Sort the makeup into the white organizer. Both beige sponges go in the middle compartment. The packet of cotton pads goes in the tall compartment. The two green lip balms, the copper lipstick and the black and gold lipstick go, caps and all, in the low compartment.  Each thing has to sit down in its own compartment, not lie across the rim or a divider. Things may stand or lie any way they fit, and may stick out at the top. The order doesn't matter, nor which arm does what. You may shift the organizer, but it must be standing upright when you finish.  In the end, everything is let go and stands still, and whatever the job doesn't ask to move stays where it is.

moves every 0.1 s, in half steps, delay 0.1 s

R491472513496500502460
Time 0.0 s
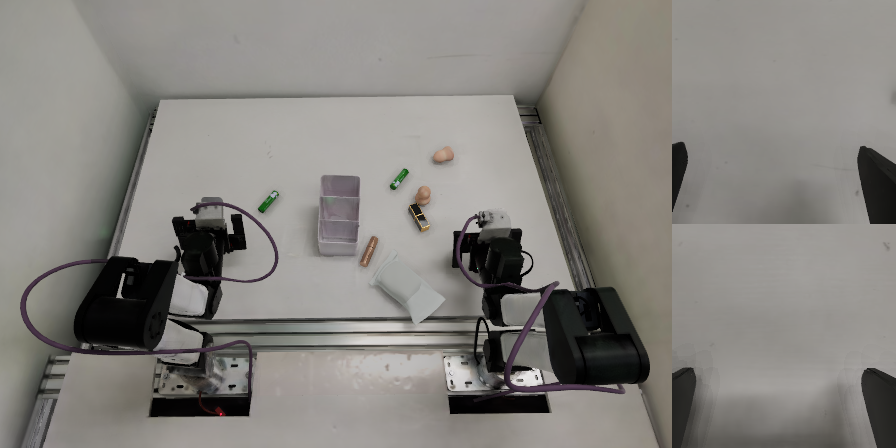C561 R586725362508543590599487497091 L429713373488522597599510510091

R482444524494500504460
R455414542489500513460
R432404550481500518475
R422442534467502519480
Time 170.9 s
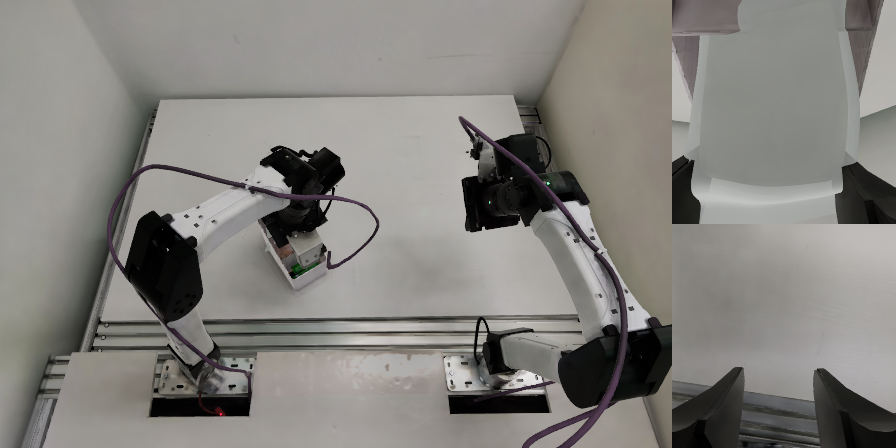C561 R572685353490587548598501518038 L469693367476593527418495444061

L496506500
L496508500
L498510500504500496490
L498508500504500496490
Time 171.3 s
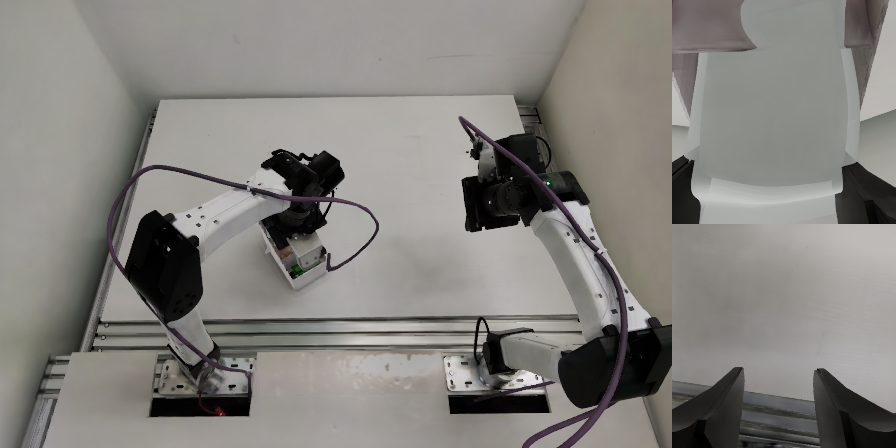C561 R572685353490587548598501518038 L469696367476593527418495444061

L500508502506500496490
L500504502506498496490
L500506502506498496490
L500504502506498496490
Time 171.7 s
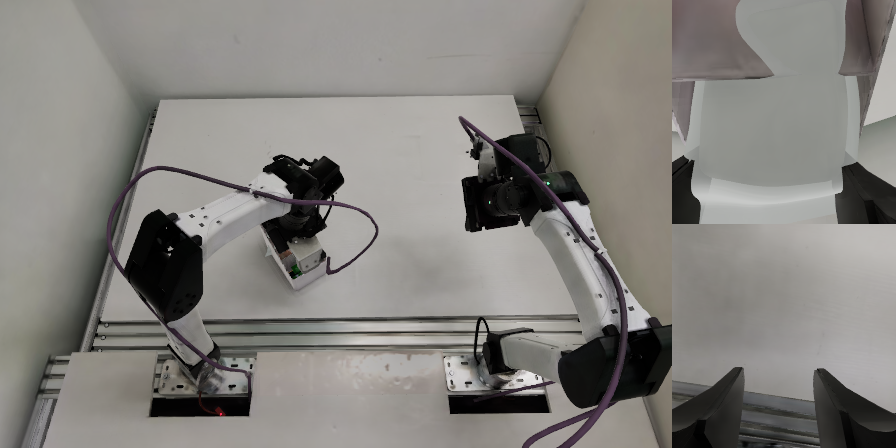C561 R572685353490587548598501518038 L469699366476593527418495444061

L500508500504498496490
L500508500504498496490
L500508500504498496490
L500510500504498496490
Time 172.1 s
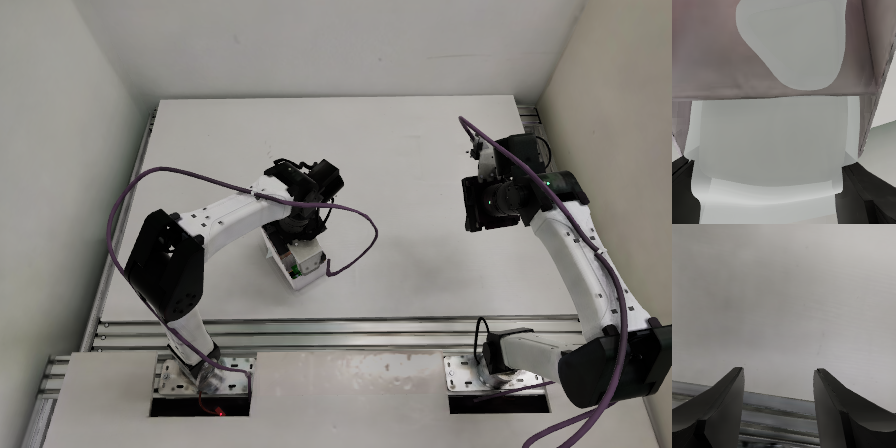C561 R572685353490587548598501518038 L469701366476593527418495444061

L500510500504498496490
L500512500504498496490
L502512500
L502512500
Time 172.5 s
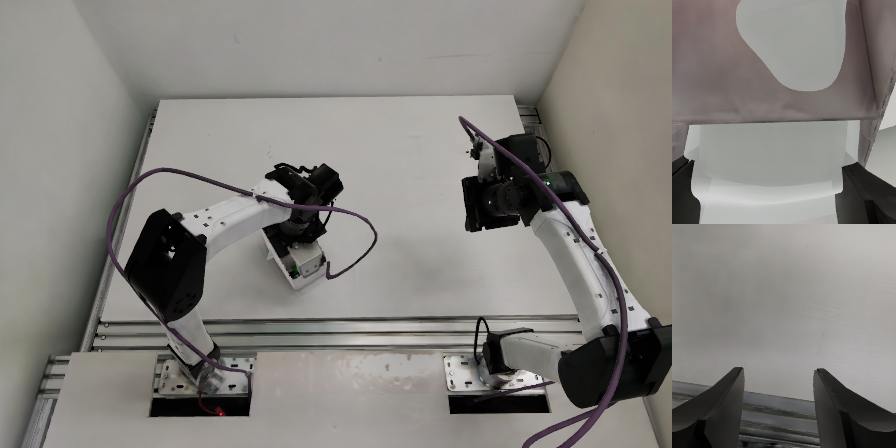C561 R572685353490587548598501518038 L468704366476593528418495444061

L502512500
L502514500
L502510500
L502504500
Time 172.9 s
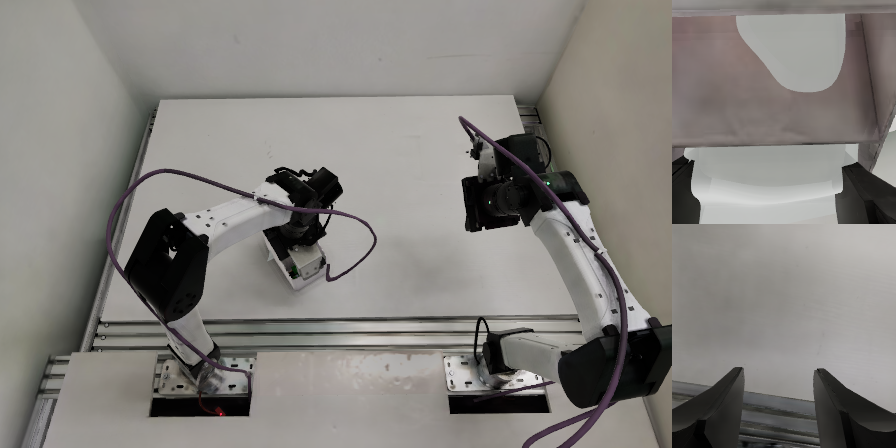C561 R572685353490587548598501518038 L468706366476593528418496444061

hold
hold
hold
hold
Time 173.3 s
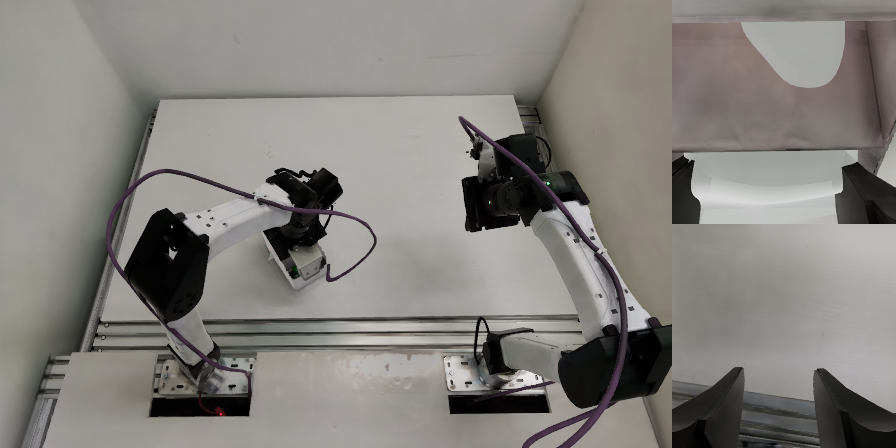C561 R572685353490587548598501518038 L469706366477593529418497443061

L500500498500498498514
L500500498500498498508
L502498498500498498508
hold
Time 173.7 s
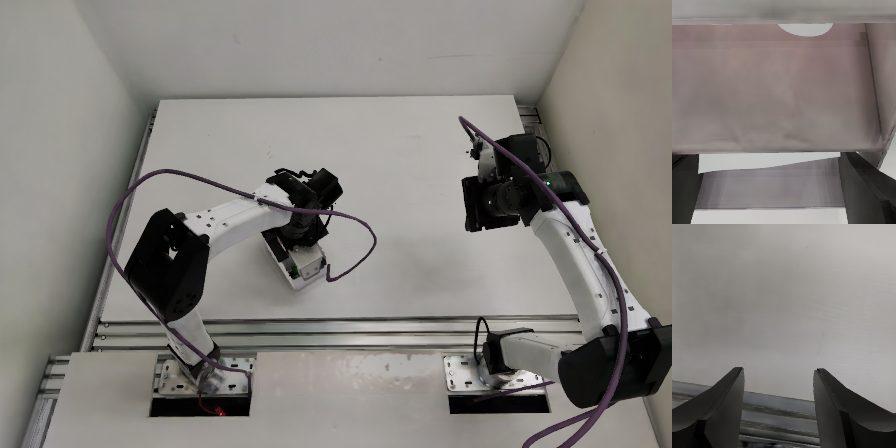C561 R572685353490587548598501518038 L469707366477593529418497443070

hold
hold
hold
hold
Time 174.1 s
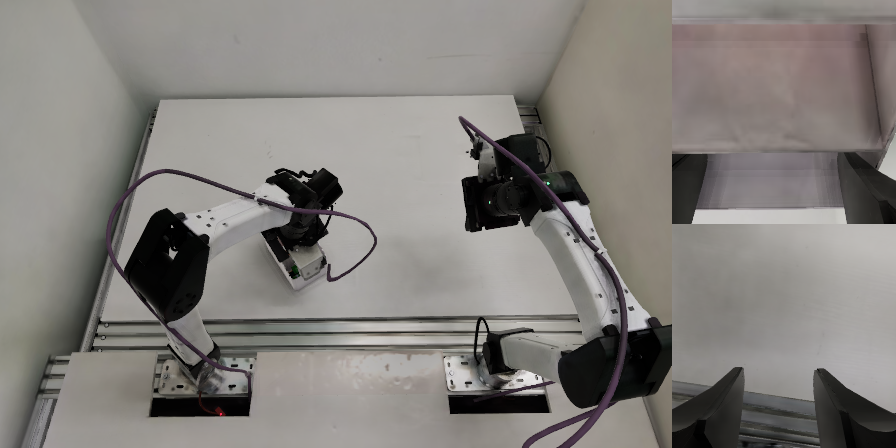C561 R572685353490587548598501518038 L469707366477593529418497443069

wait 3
L500480500
L500460500
L502422502
L504388506
L502364502
L493356493
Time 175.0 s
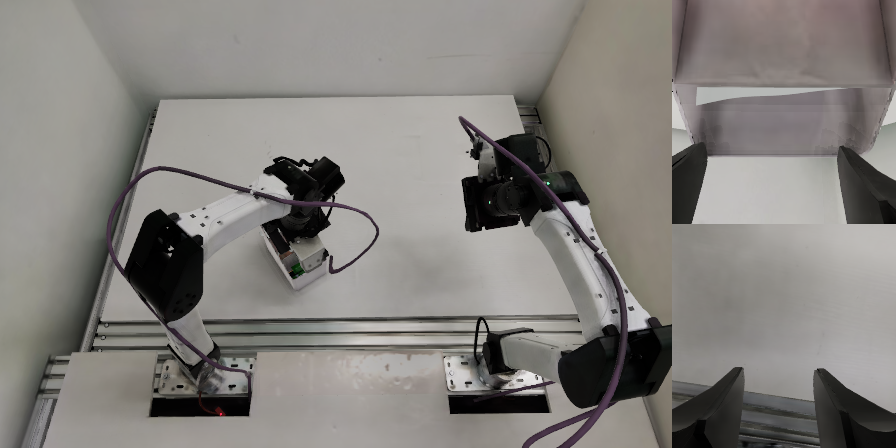C561 R572685353490587548598501518038 L470697368478593530418499442069

L485400483
L482446479494502506500
L482488479493502509500
L487494485494502506500
